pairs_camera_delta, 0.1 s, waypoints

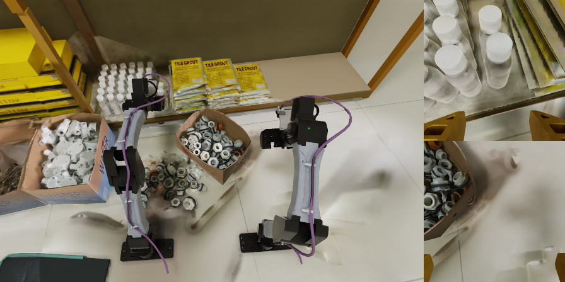R 238 -3 794, -4 8 100, 100 -5 4, 93. L -257 -183 1027, 6 -27 96, 100 6 -4, 47. Camera 968, 0 -56 -83

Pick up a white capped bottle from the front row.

L: position x=+3 y=-18 z=-7 rotation rx=+3.5 ry=+0.0 rz=-0.3 grip=-1
